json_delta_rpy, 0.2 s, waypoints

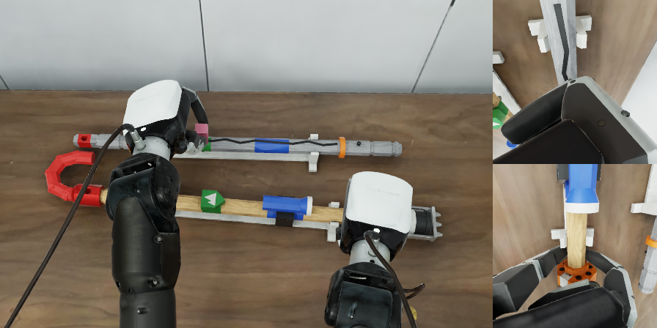R 480 -141 29, 15 -2 -99, 99 -8 15, 21, tips -1 136 179, -6 175 176, -16 123 109, -30 128 112, -51 130 118. L 606 80 65, 9 -52 -85, 99 -4 13, 18, tips 45 142 167, 43 178 162, 39 129 100, 54 130 101, 76 130 103. Camera 150 8 844, 46 0 -89, 1 -100 0

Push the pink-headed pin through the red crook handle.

{"right": {"position": {"x": 0.0, "y": 0.2, "z": 0.0}, "rotation": {"roll": -0.1, "pitch": 0.1, "yaw": 0.1}, "grip": 0.00, "thumb": {"thumb_x": -0.3, "thumb_y": -0.7, "thumb_z": 0.2}, "index": {"index_x": 0.0, "index_y": -0.3, "index_z": -0.1}, "middle": {"middle_x": 0.0, "middle_y": 0.0, "middle_z": -0.1}}, "left": {"position": {"x": 1.2, "y": 0.2, "z": 25.8}, "rotation": {"roll": 0.2, "pitch": -0.4, "yaw": 0.2}, "grip": 0.00, "thumb": {"thumb_x": 0.0, "thumb_y": -0.1, "thumb_z": 0.0}}}
